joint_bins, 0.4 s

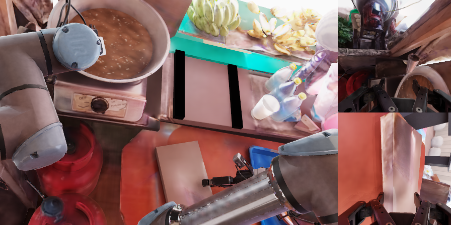R joints 37 -59 121 -104 -70 -81, 354 -397 49, -13 76 -63, -28 58 76, 70. L joints 37 -107 117 -100 -56 32, 442 188 384, 44 33 -84, 88 2 47, 66. Camera -3 -1 1065, 49 -17 -85, 19 -93 30

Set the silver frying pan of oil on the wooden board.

128 118 126 141 128 128 205 139 136 122 125 125 140 192
